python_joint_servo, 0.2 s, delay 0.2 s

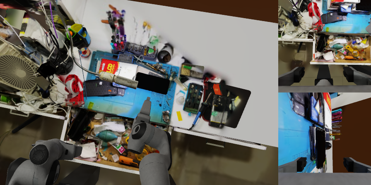R joints 40 29 -14 -120 -129 144 114, 596 -63 142, 89 -10 -44, 44 -6 90, 77. L joints 0 -39 0 -160 -1 121 45, 327 301 315, 0 -1 -100, -1 -100 1, 78. Camera 508 -32 1522, 10 1 -99, 15 -99 0
right.servo_j([0.690, 0.508, -0.239, -2.087, -2.253, 2.521, 1.982])
right.gripper.move(0.077)
left.servo_j([-0.007, -0.679, -0.001, -2.786, -0.011, 2.113, 0.792])
left.gripper.move(0.078)

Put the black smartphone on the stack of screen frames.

right.servo_j([0.702, 0.497, -0.239, -2.115, -2.252, 2.480, 1.991])
right.gripper.move(0.078)
